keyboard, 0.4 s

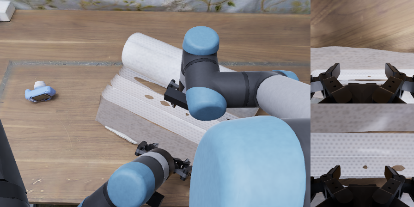R 99 751 447, 0 100 0, -88 1 48, 85. L 42 744 307, 31 79 54, -87 0 49, 85. Camera 790, 0 85 53, 100 0 0

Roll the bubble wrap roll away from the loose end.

R> r24 L> a4 r21 s8
